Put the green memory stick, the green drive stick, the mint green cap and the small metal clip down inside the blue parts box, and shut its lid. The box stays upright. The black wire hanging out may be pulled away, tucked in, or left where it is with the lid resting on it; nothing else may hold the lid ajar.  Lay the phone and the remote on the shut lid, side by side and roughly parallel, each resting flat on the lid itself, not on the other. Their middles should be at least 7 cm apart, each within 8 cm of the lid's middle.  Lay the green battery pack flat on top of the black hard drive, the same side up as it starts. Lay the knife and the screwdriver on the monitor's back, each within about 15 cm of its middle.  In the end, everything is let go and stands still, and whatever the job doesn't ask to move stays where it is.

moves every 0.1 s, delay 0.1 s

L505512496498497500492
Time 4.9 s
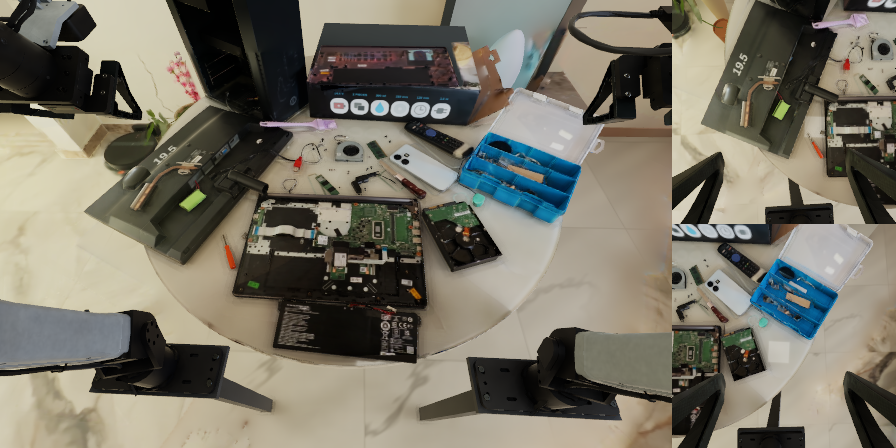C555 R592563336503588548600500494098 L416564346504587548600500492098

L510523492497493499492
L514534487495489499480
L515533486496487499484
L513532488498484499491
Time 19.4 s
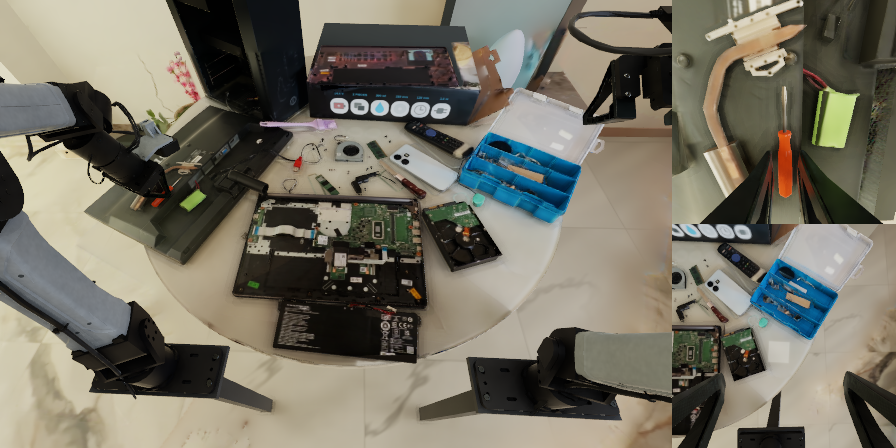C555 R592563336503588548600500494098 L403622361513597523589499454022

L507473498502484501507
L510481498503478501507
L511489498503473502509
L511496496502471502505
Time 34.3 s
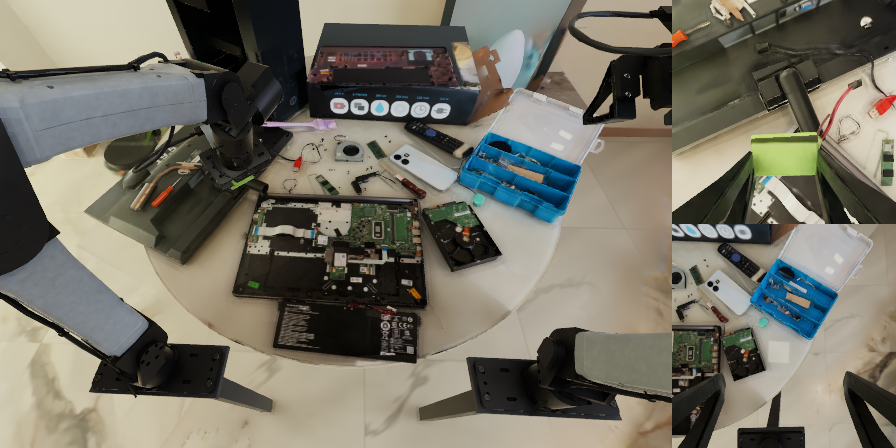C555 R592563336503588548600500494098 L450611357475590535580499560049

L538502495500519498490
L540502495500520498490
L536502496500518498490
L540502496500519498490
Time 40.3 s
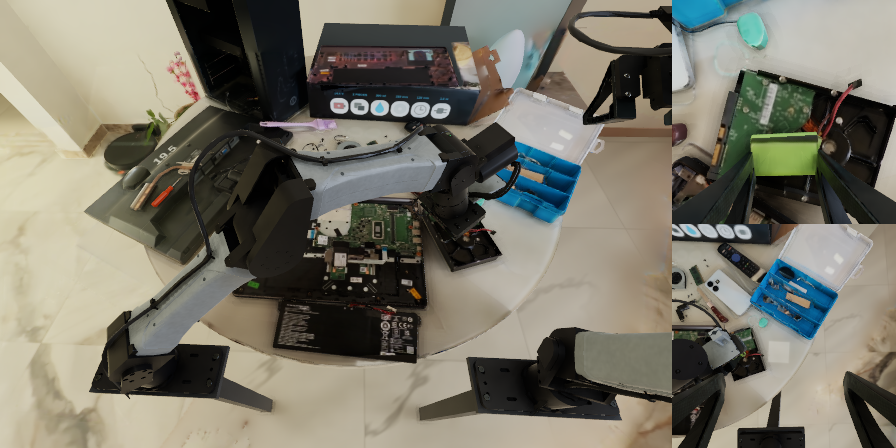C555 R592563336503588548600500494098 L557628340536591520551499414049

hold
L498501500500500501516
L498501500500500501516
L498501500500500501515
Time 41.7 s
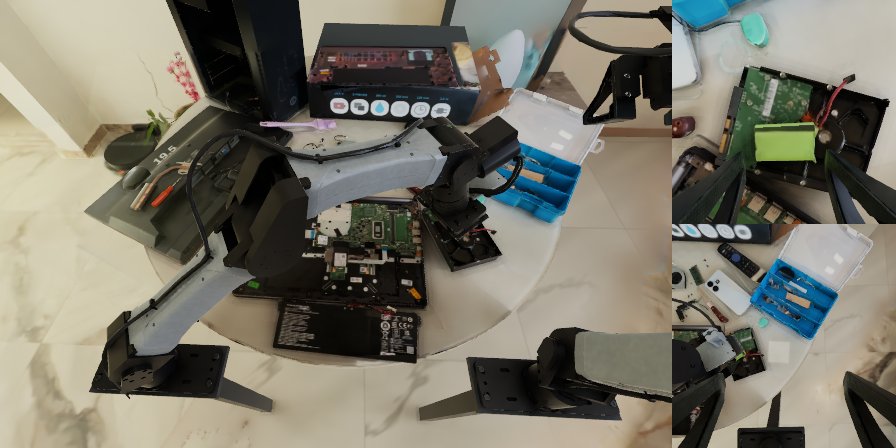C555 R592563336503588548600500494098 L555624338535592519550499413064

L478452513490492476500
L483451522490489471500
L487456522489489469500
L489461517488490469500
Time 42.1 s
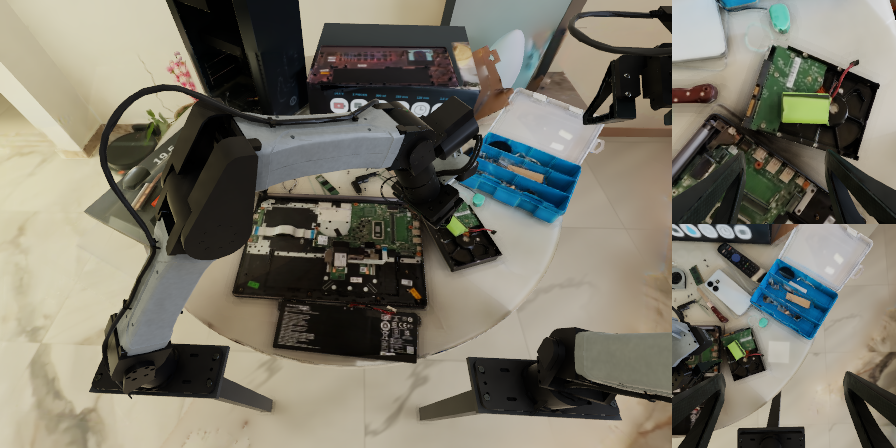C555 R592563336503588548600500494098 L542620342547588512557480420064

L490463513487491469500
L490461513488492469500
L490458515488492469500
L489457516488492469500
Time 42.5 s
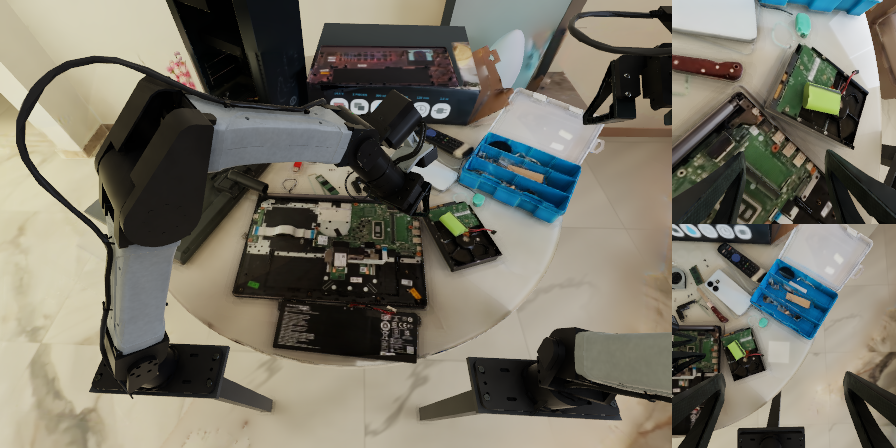C555 R592563336503588548600500494098 L534620345562578504559457432064

R492508505499497500494 L488457516488492469500
R485517509497494499494 L486458514488492470500
R478527515496490499487 L488458512490493472500
R475531518495489498490 L490458511492494474500
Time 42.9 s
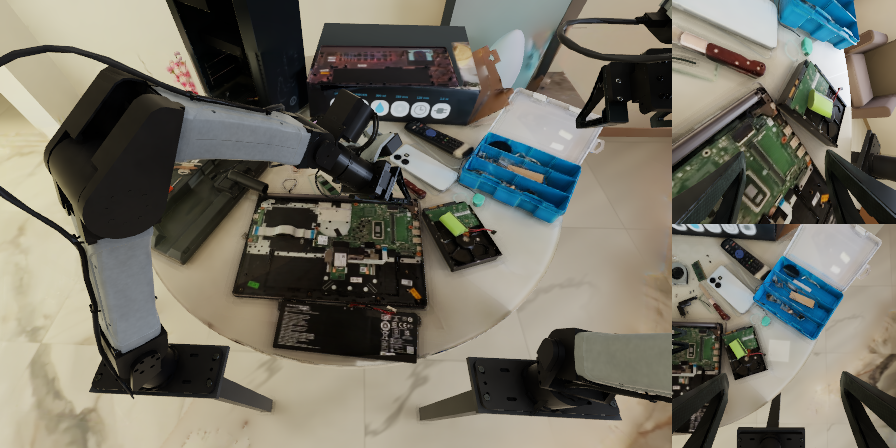C555 R588567337500589545600500500088 L525619350576565501556435448064

R477530520496490498494 L492458511494496476500
R476530522496490497489 L492459511494496477500
R477530522496490497489 L490461511494496477500
R476531522496490497494 L488462510494496478500
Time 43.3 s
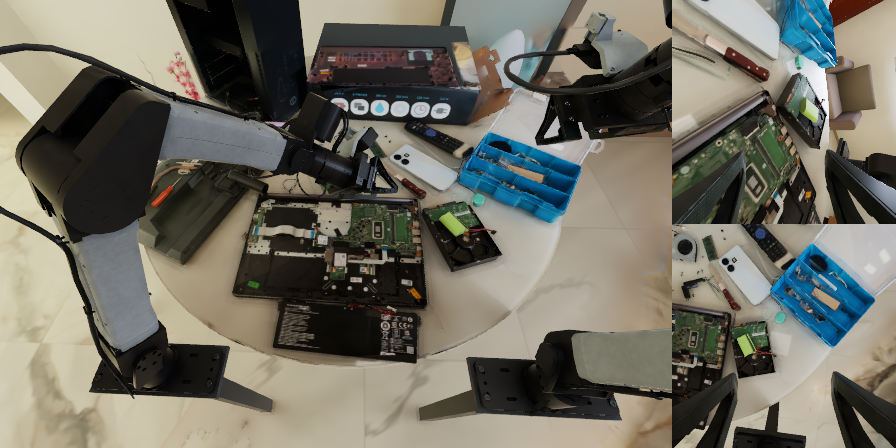C555 R579577342495592539599499513072 L521617352585552501548422460064

R476532522496490498489 L487462510494496478496
R475533521496489498490 L487461511495496478500
R475532521497489498495 L486461511495496479500
R474532521496488497489 L486461511496496479500
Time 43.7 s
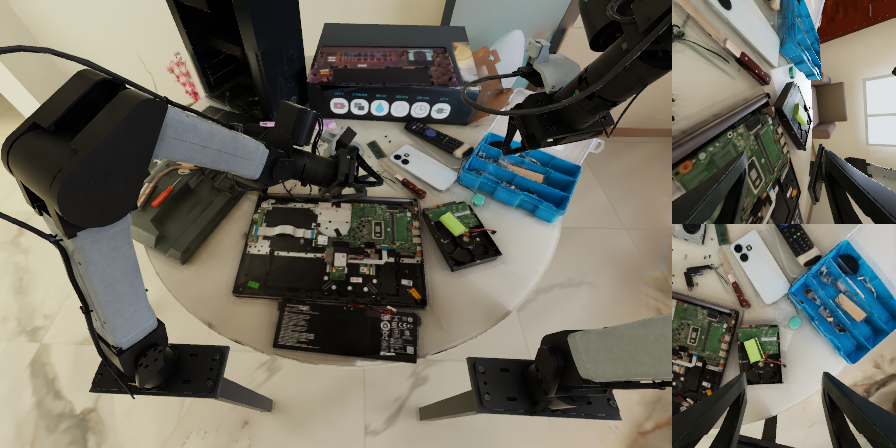C555 R570587348492594533597500524062 L515616355591540502539412473061

R474532521496487497489 L485461511496496479500
R474532520496487497494 L485462510496496479500
R474533520496487497490 L484463510496496480500
R473532519496486497490 L483465510495497480500
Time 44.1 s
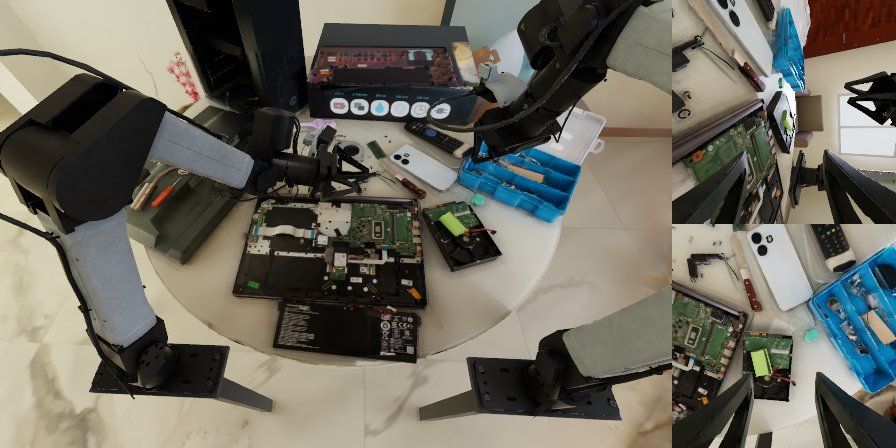C555 R562597354490596526593500537047 L509613358596527506528405484061

R473532519496486498494 L483469510495497481500
R474531520497487498489 L482473510494497481500
R474529522499488498490 L482478508494497482500
R476525521500490499495 L483479507495497484500
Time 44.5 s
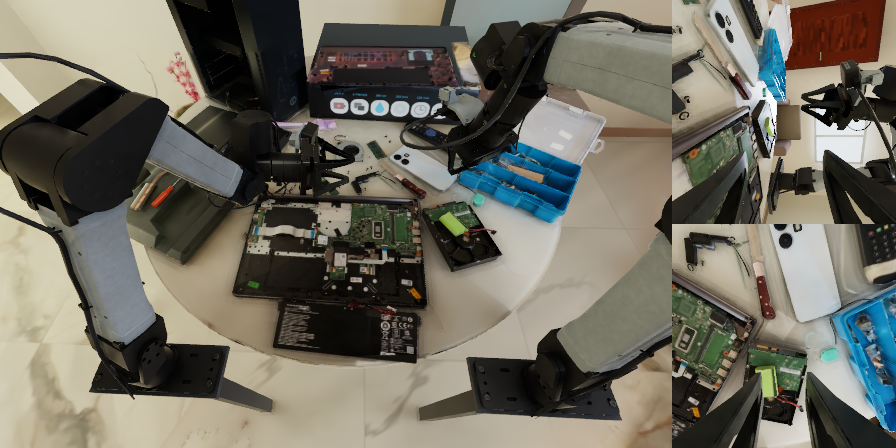C555 R554609359489598518588501548032 L503610361599513511514401495061

R477527520500491499500 L486477506497498486500
R479527519500493500500 L488476505498499487500
R484521515500494500500 L491478503500500490500
R486519513501496500500 L494483501501500493500
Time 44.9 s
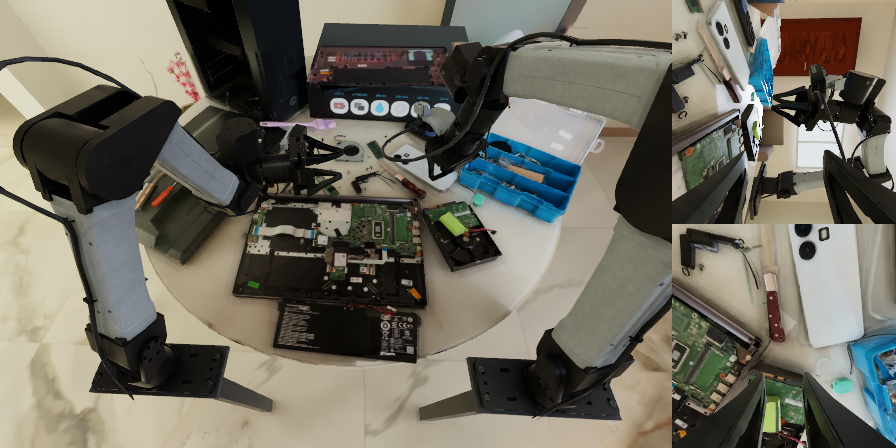C555 R548619363489598515584501554032 L500607363599504514504400502061

R488516511501497500500 L496486500502501495500
R488516511501497500500 L498488500503501496500
R490517509 L498490500503501497500
R492513507 L498491500502501498500
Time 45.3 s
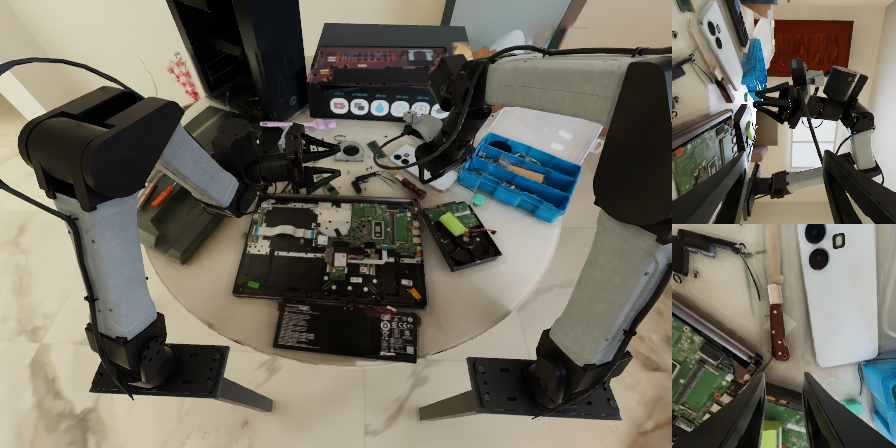C555 R546624366489598515583501556032 L499606363599501514501400502061

R493510506 L498492501
R494509505 L498494501
R494511504 L499495501
R495512503 L500495501
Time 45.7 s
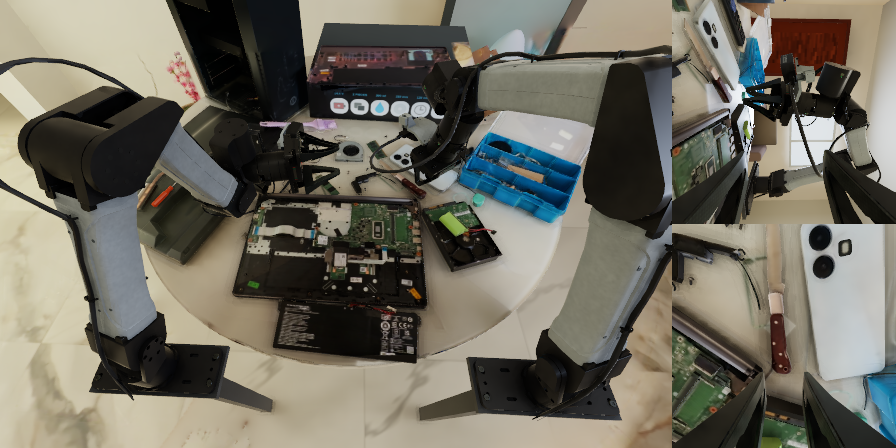C555 R544626367488598517583500556032 L499605363599500513500400502061

R495513503 L501496500
R495511502 L501496501
R496509501 L500496501
R497506500 L500496501
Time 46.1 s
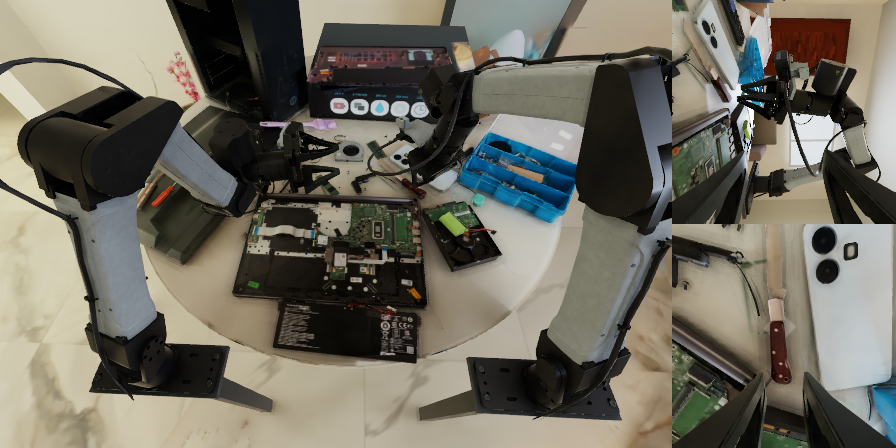C555 R543628368488598517582500557032 L499605363599500513500400502061

R498505499 L500496501
R498505499 L501496501
R498505499 L500497501
R499504499 L500497500
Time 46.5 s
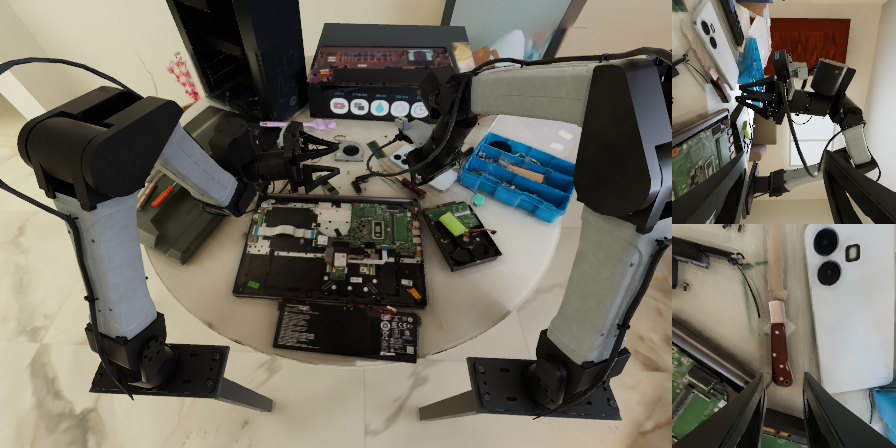C555 R543628368488598516582500557032 L499604363599500513499400501061

R500502499
hold
hold
L500502500
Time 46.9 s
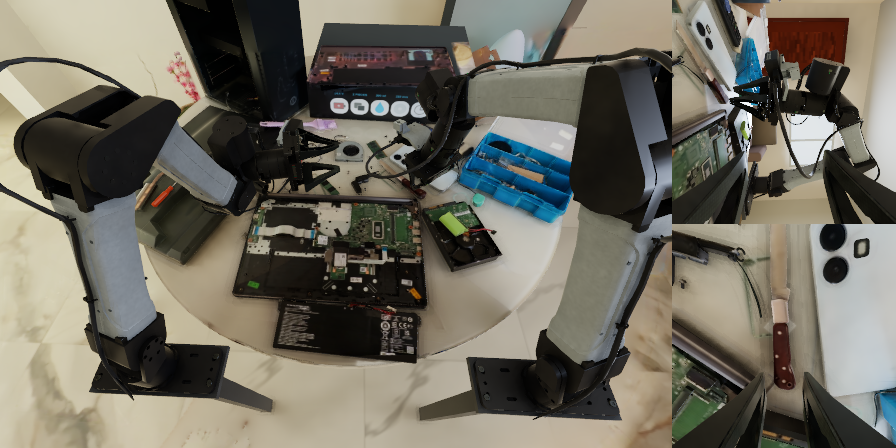C555 R543629368488598516582501557032 L499603363599499513499400500061

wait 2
R499502500
R499505500
R499507500
R498510499500501500500
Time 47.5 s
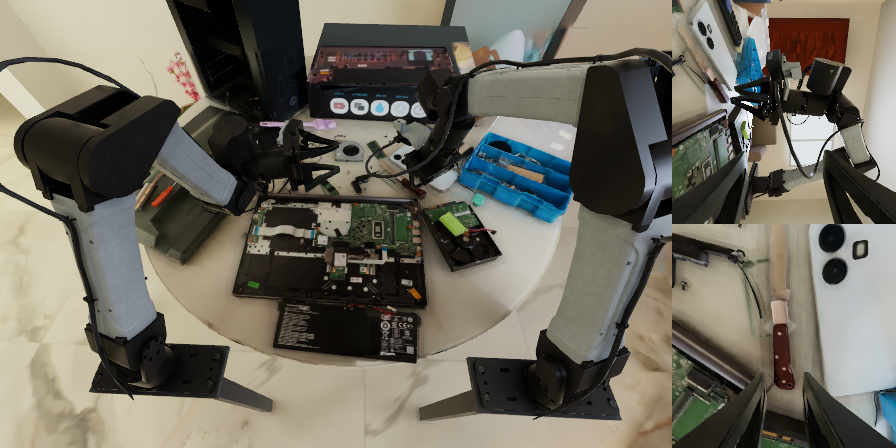C555 R543629368488598516582501557032 L499603363599499513499400501061

R499513499
R499515498
R500517496
R501518495
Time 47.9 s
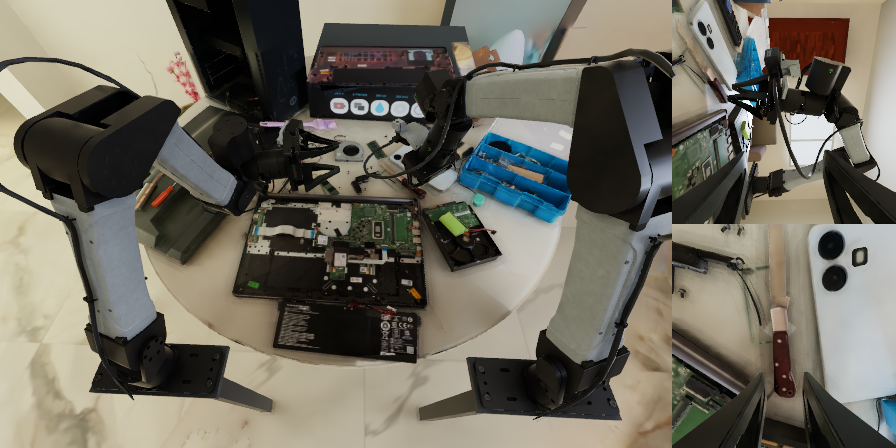C555 R542631369488598517583500556032 L499603363599499513499400501061

R501517495
R501516495
R501517495
R501516495
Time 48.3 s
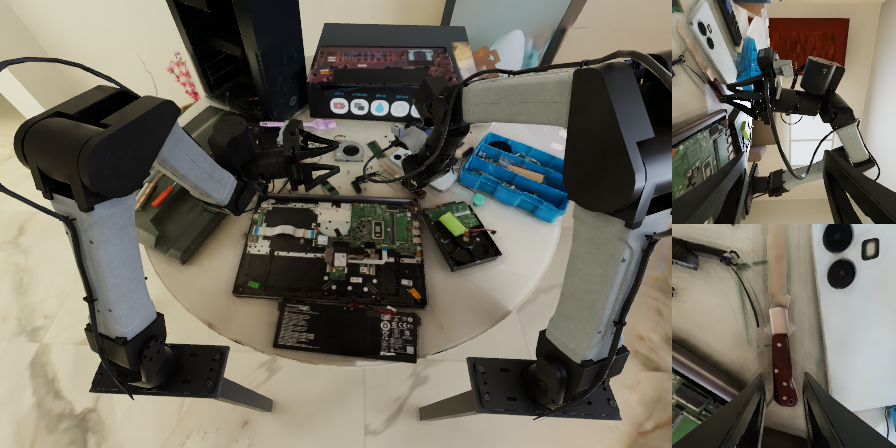C555 R542633369488598517583500556032 L499603363599499513499400501061

R501517495
R502517495
R502517495
R502517495
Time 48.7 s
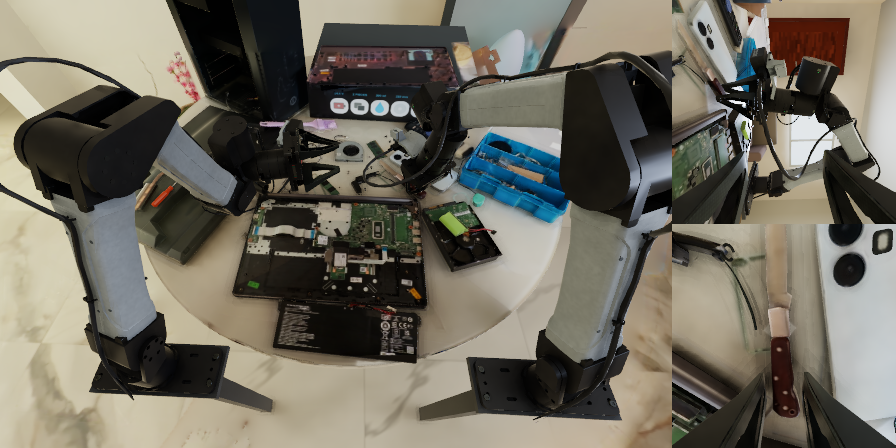C555 R542636369488598517583500556032 L499603363599499513499400501061

R502517495
R502516495
R502518495
R500500500500500500500
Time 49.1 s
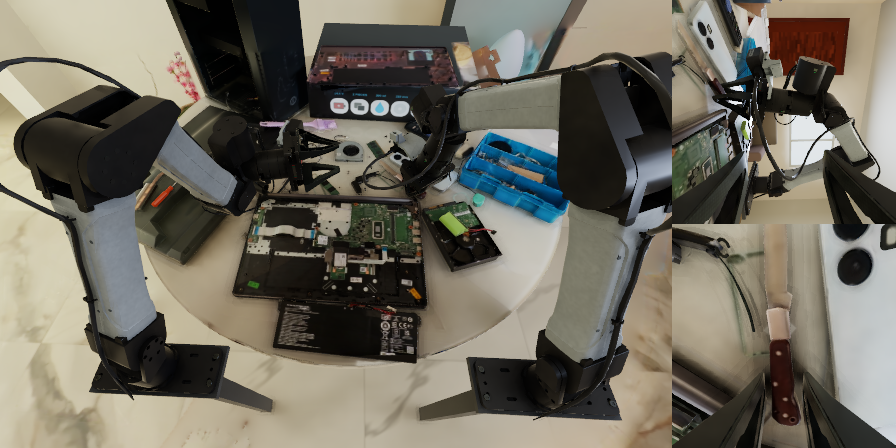C555 R542637369488598517583500556032 L499603363599499513499400501061

hold
hold
hold
R500500500500500500467
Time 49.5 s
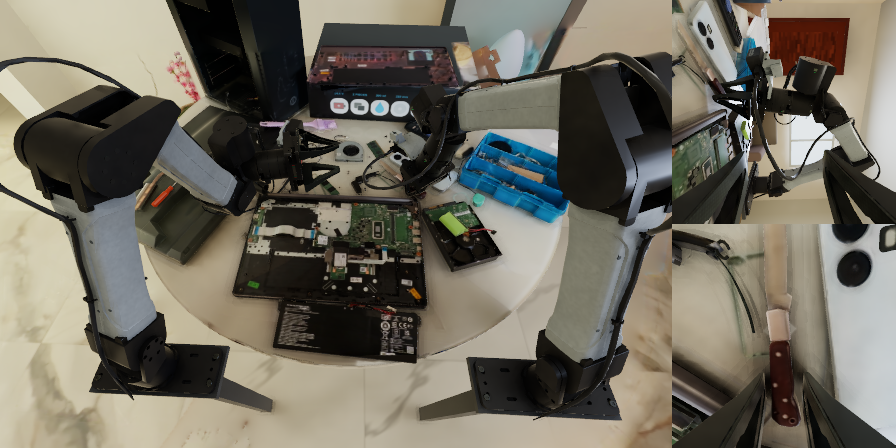C555 R542637370488598518583500556032 L499603363599499513499400501061

R500498500500500500467
R500498500500500500481
R500499500500500500481
R500493500500500500481
R500488501
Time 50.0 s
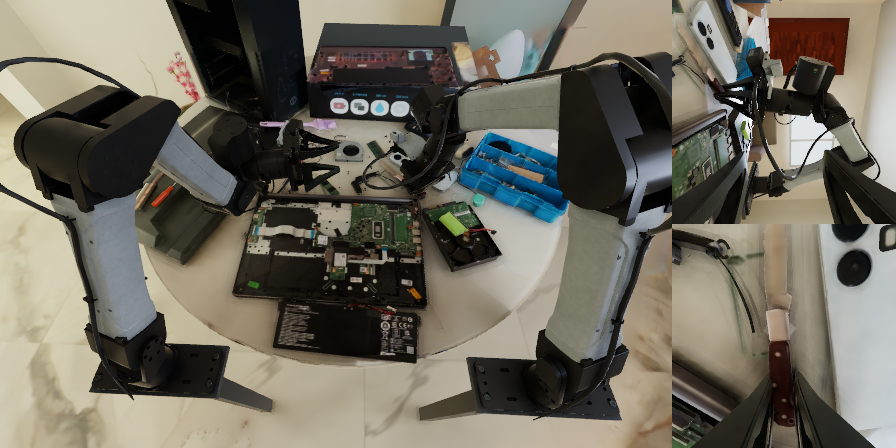C555 R542637369488598517583500556019 L499603363599499513499400501061

R500475501
R499463501
R500455500
R500450499
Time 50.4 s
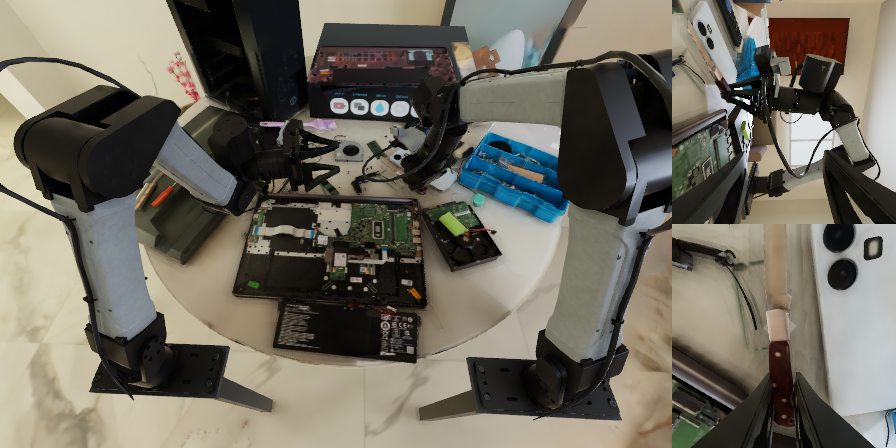C555 R542631370489598516583500556019 L499603363599499513499400501061

R501456497
R501464496
R502476494
R502483495
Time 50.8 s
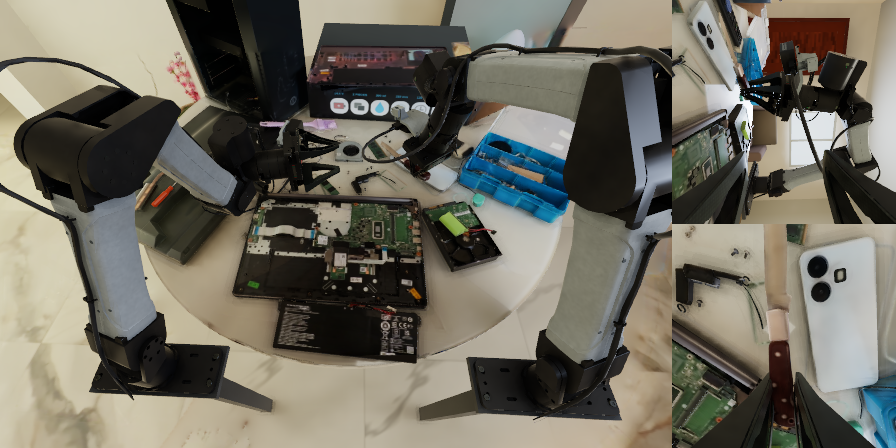C555 R541623371489598516583500556019 L499603363599499513499400501061

R501485497
R500484499503500501490
R500484501504500501490
R499484501504500502490
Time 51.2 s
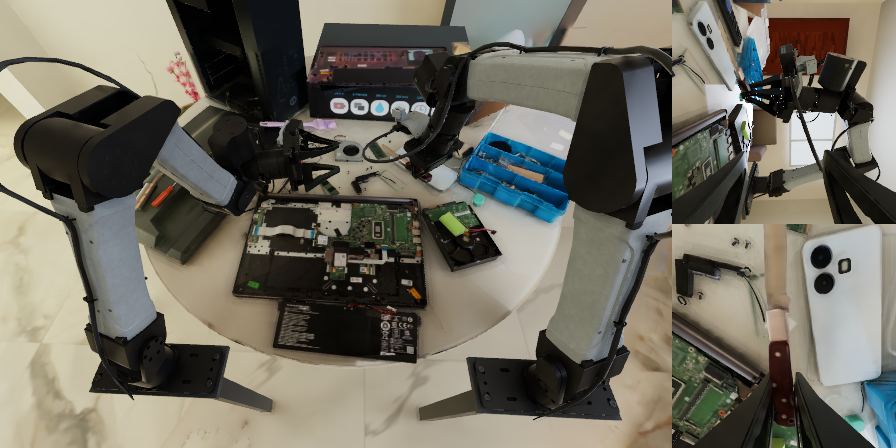C555 R542623370490598514583501556019 L499603363599499513499400501061

R499486501504500502490
R499490501
R500498500
R500503498
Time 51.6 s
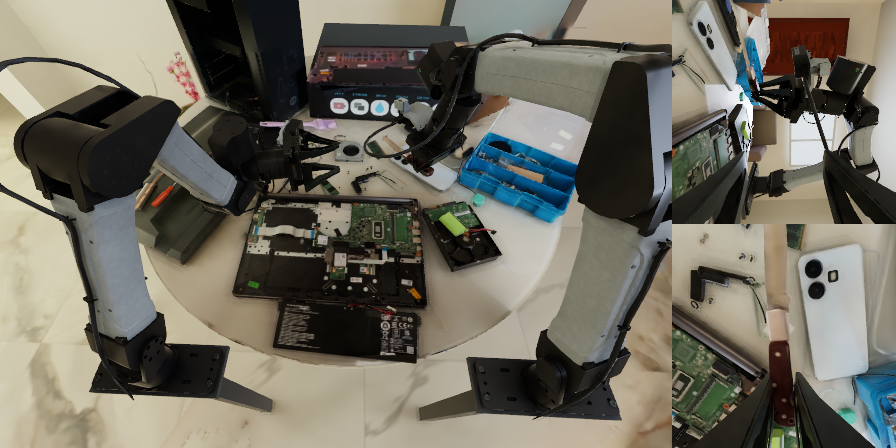C555 R542618370488598519583499556019 L499603363599499513499400501061

R500504498
R500504498
R500504498
R500504499
R500504499
R500504498
R500504499
R500504499
R500502500
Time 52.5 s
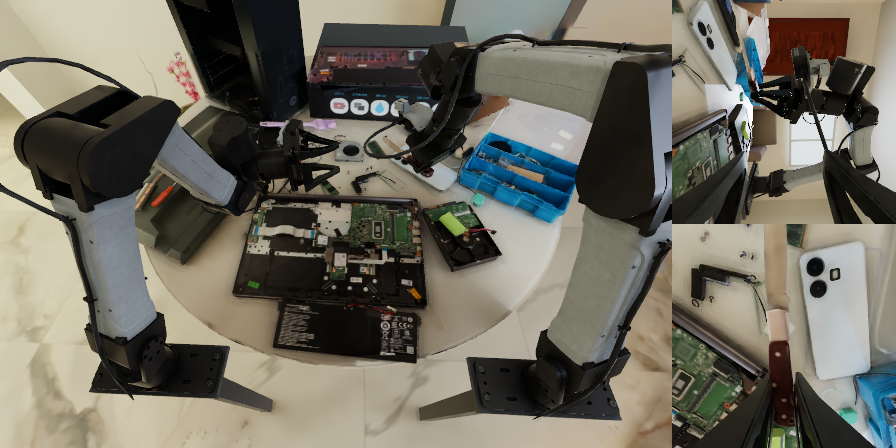C555 R542619370488598518583500556019 L499603363599499513499400501061

R500502500
R501502500
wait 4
R496495499499501504490
R491489497498503508490
R485482493496505515490
R481474491495507520490
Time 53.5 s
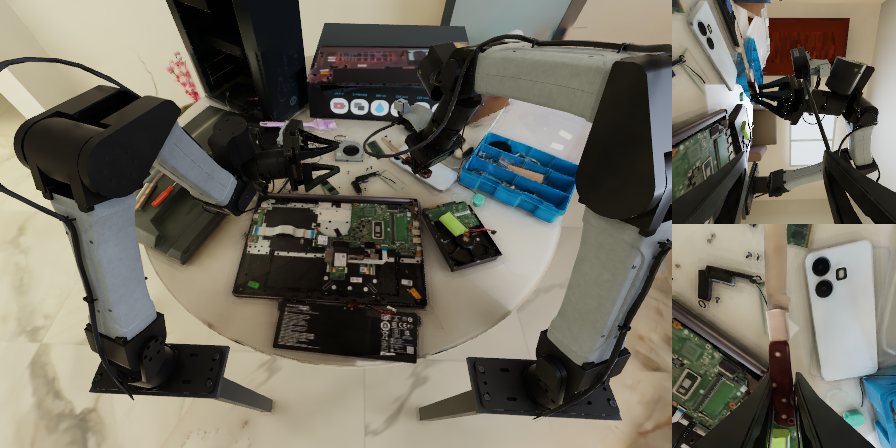C555 R539619368483597515584506554019 L499604363599499513499400501061

R479469491495509524490
R479465491495510527490
R478464491496510528490
R477468489496509528490
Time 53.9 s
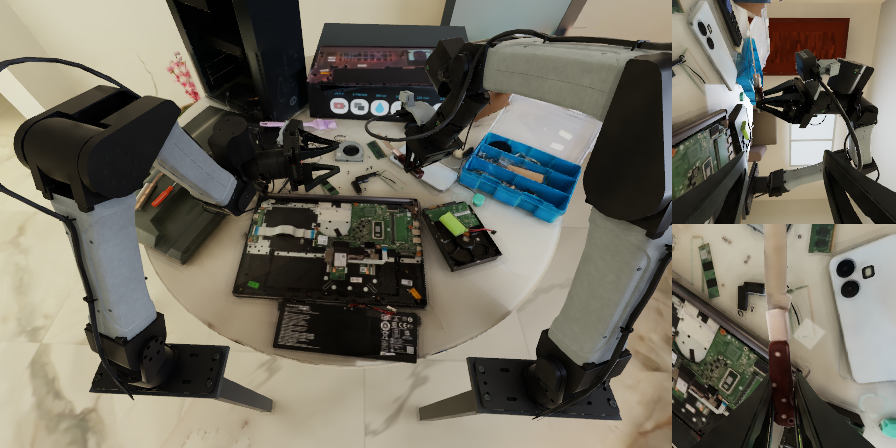C555 R534613366463592511585528545019 L499604363599499513499400501061

R477473490495509528490
R476475492496509529490
R477476495497509530490
R477475497498510530490
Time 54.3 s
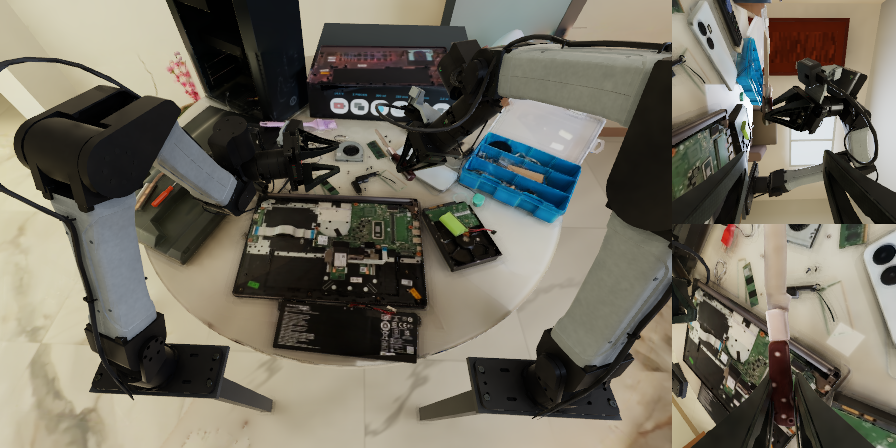C555 R529611361443582509579552533019 L499604363599499513499400501061

R477474499498510530490
R477473501499509531490
R477474502500509531490
R478474502500509531490
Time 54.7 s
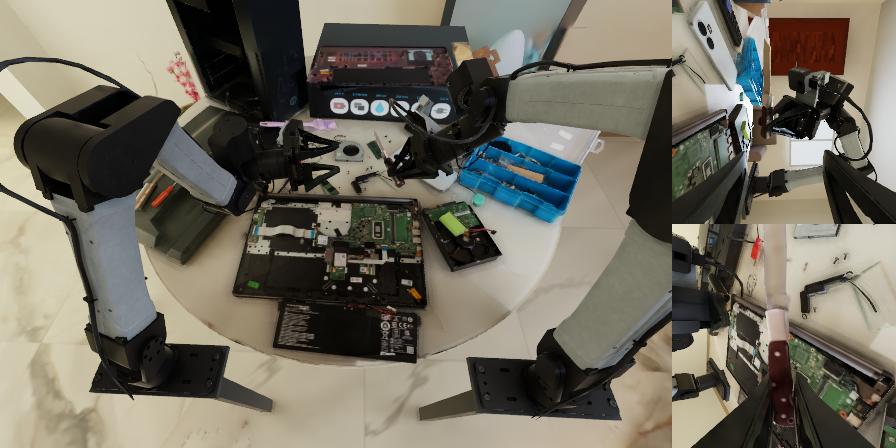C555 R524611358426566511567572519019 L499604363599499513499400501061

R479473503501509531490
R479471505502509531490
R479469506503509531490
R479467506504509531490
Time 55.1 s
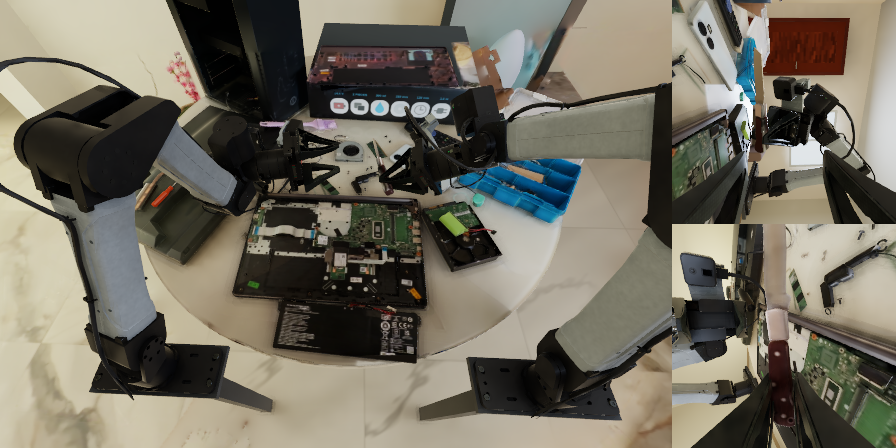C555 R519613355413547517548587504019 L499604363599499513499400501061

R480465507505508531490
R479462506507507529490
R482463507508505524490
R485469507507505521490
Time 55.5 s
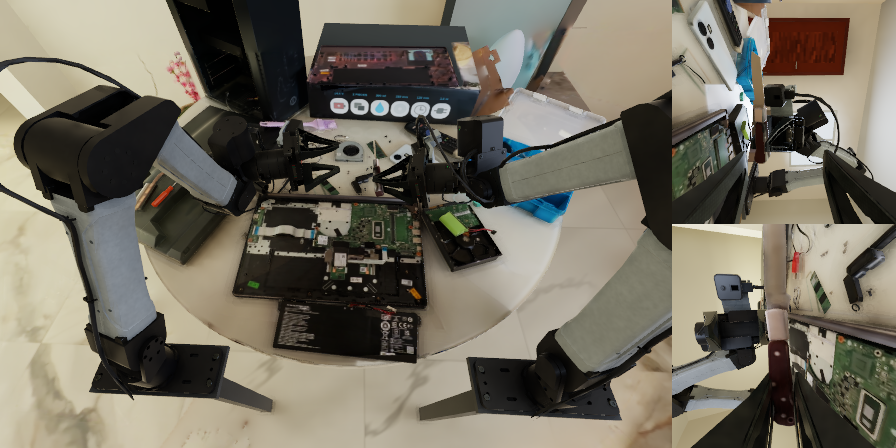C555 R515610355407526525526596496019 L499604363599499513499400501061

R487474505506505520490
R488477503506505519490
R491479504506504515490
R493477505507505513490
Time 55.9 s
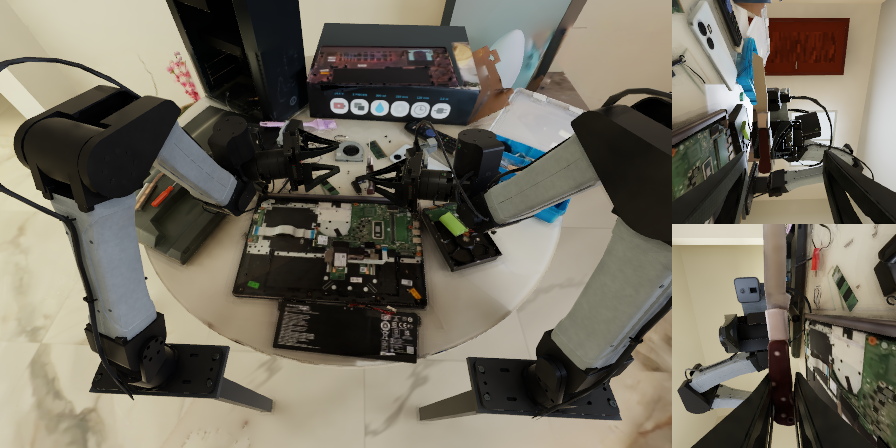C555 R512609354405513528511599492019 L499604363599499513499400501061

R495477506508506513490
R496482504507505510490
R497486504507504507490
R499485505507503504490
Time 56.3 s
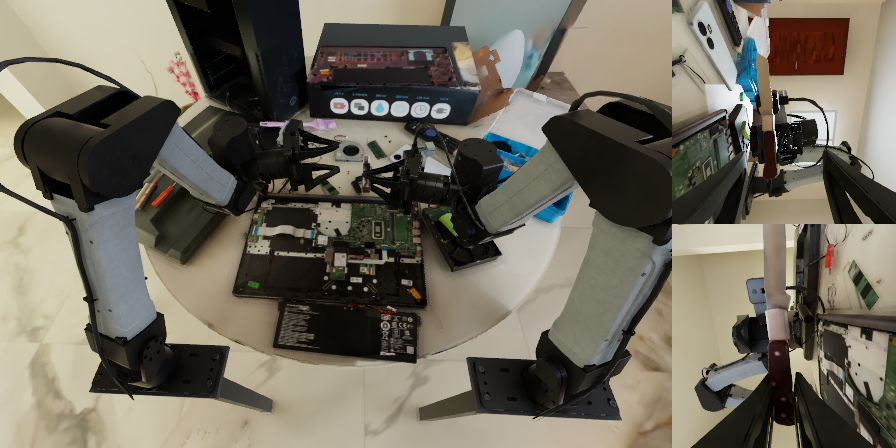C555 R510607354405505531503600492019 L499604363599499513499400501061

R500485505508503503490
R500488505507503502490
R500489505507503502490
R499490504506502502490
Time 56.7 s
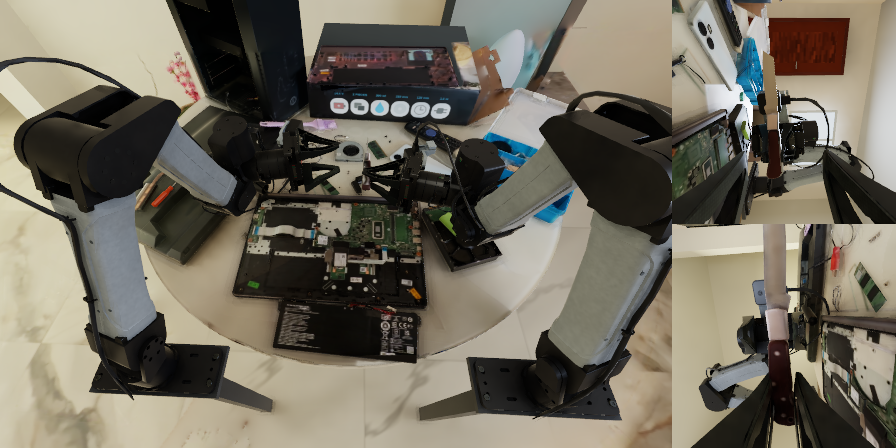C555 R511605355405503532501600495019 L499604363599499513499400501061

R499493502505501501490
R499496501
R500498501
hold
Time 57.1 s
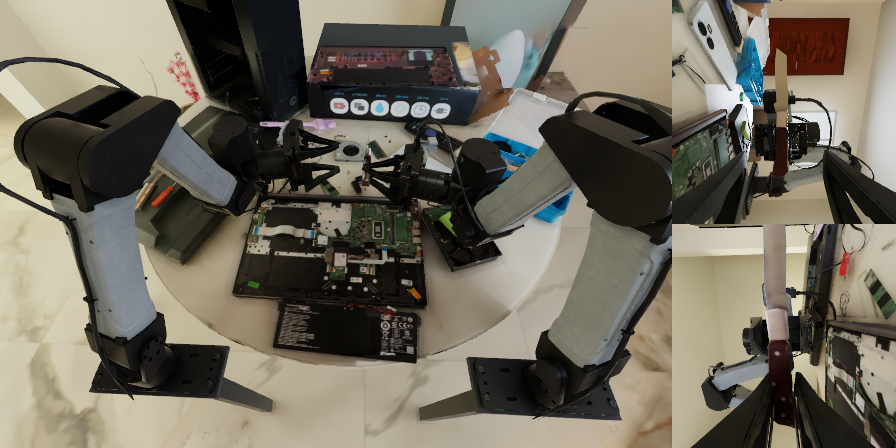C555 R510603355406501533500600498019 L499604363599499513499400501061

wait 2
L511500500
L521500499
L528500500
L530498501
L521497505
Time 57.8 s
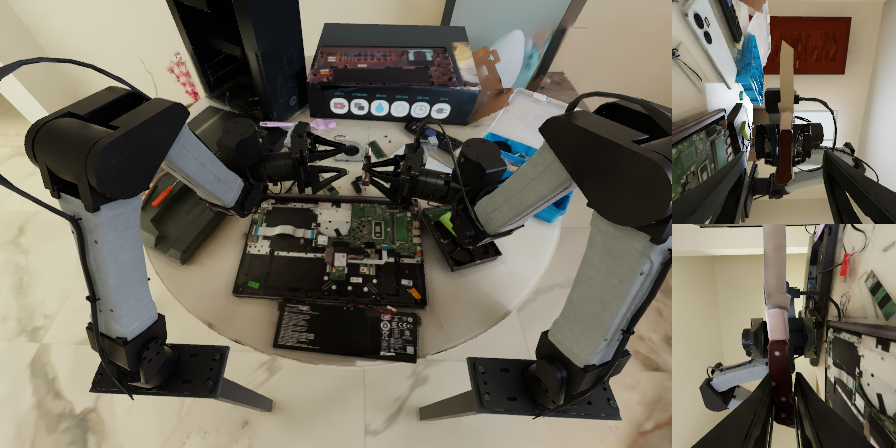C555 R510603355406501533500600499019 L505604361599500512500400501061

L516497507
L514498506
L514498506
L512498505
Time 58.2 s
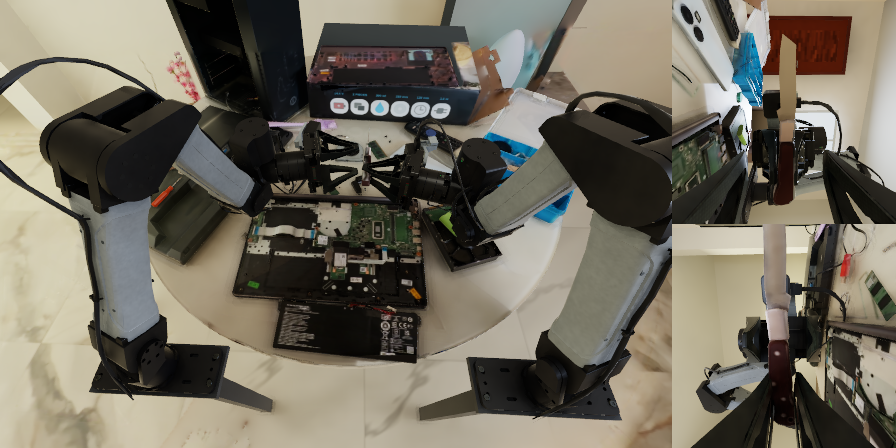C555 R510603355406501533500600499019 L509604363599500513500400501061

L512497504
L512497504
L513497504
L513497504
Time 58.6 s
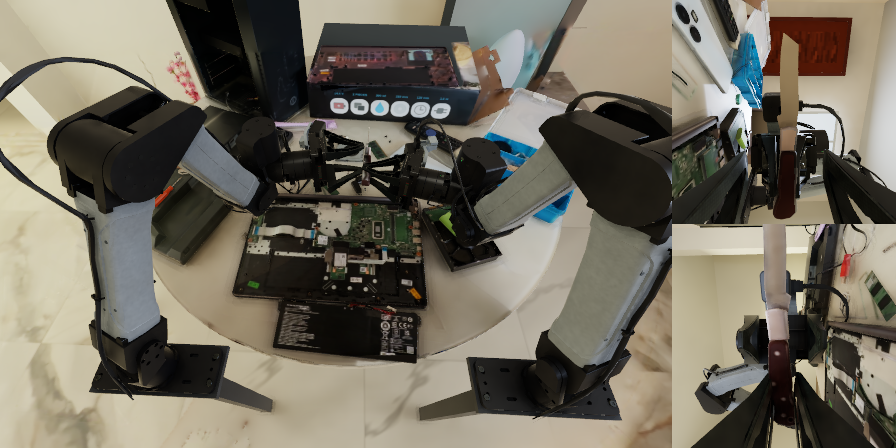C555 R510604355406501533500600499019 L511604363599500513500400501061

L510498503
L507497504
L505497503
L505497503
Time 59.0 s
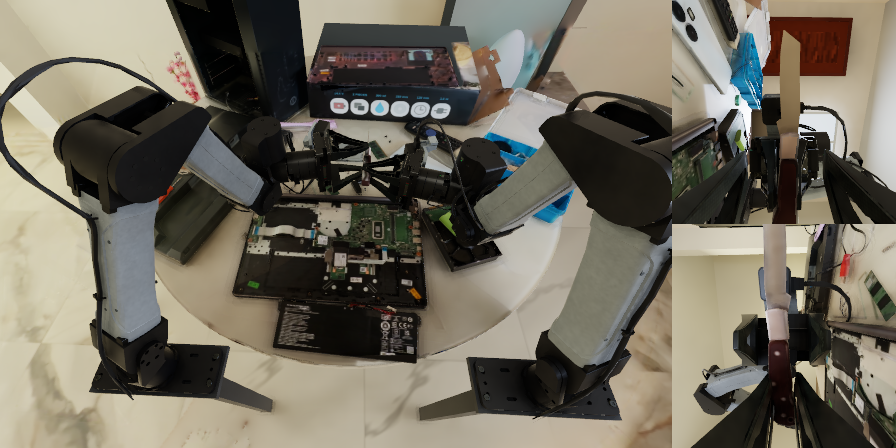C555 R510604355406501533500600499019 L513605363599500513500400502061

L505497502502500500460
L505497502502500499460
L504497502502500499460
L502498501501500500479
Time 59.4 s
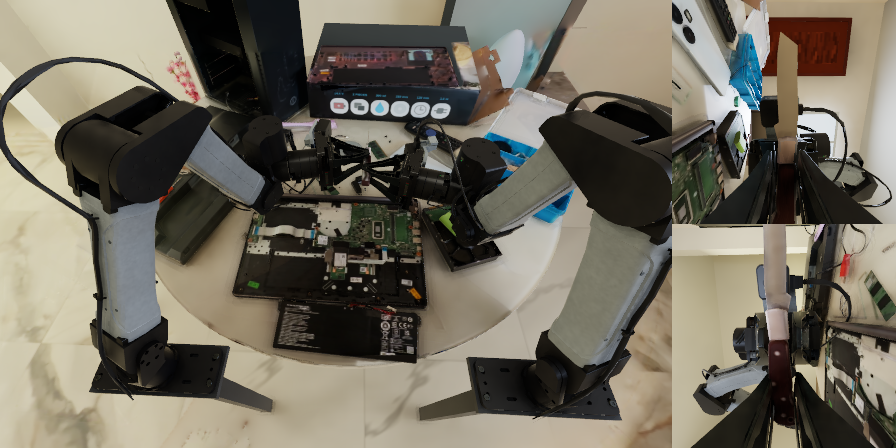C555 R510604355406501533501600499019 L514604364599500513500400501013

L501499500500500500488
L500499500500500500488
L500499501500500500488
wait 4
R499499500500500500525
R499499500500500500525
R499500500500500500521
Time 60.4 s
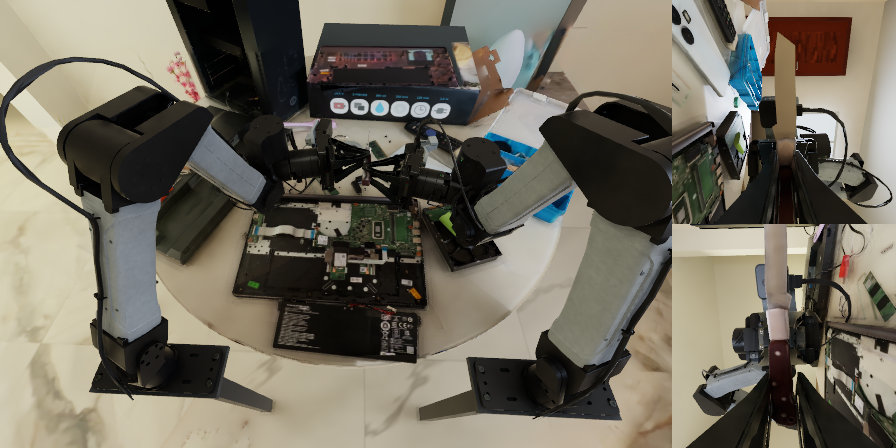C555 R511603356406501534500600499042 L514604364599500513500400502013

R500501499 L500498499
L500497499
L500497499
R510501495 L500497499
R521502492 L500497499
R529502490499499495500 L490498503503501503490
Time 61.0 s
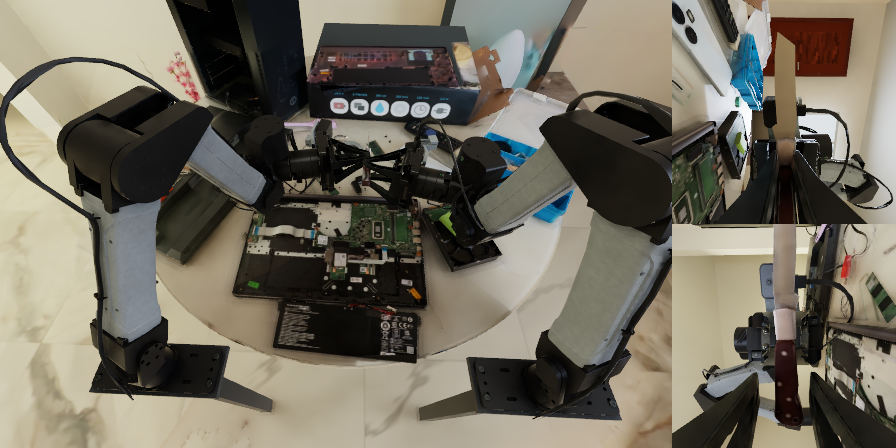C555 R511603355406501533500600499043 L514605364599501513500400502013

R534503492500499490500 L481499507504501508490
R529504494500497485500 L469500512505502514490
R523512494498496481500 L458496516507503517490
R515520494495495482500 L463493513507504515490
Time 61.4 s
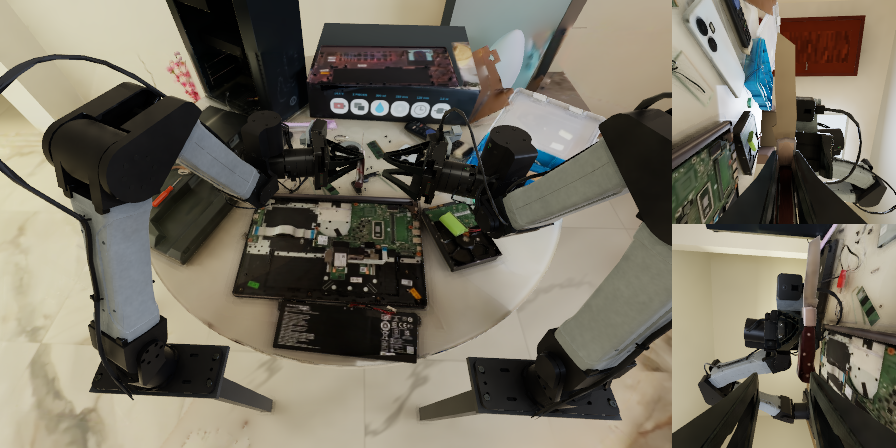C555 R521599354406508534510599506043 L507606368598510514511401498013

R513522496493496481500 L463499507505506517490
R514523496493496480500 L463508502502508519490
R513520495493497482500 L467509498500508518490
R515518496494497481500 L461506500501507518490
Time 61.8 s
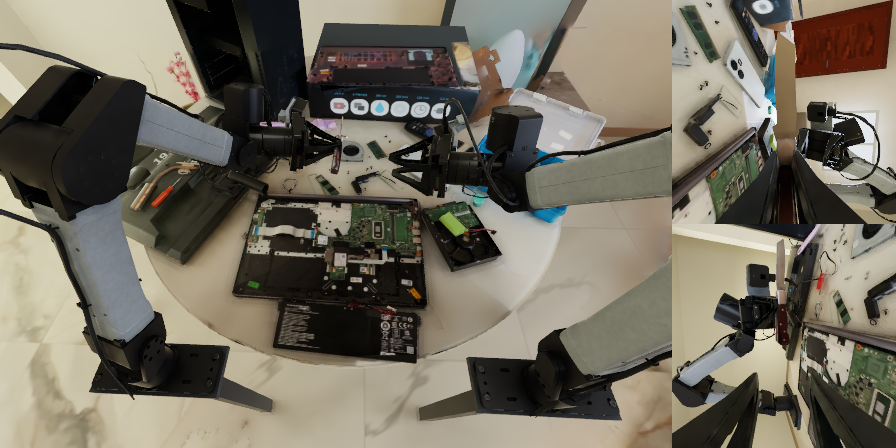C555 R524600356408523531527596507043 L496606375595526515528405489013

R516520495494497480500 L458505498501508519490
R516518496494498482500 L463503496501507516490
R517516495495498481500 L460505497500507517490
R517516493495498481500 L458513496498506519490
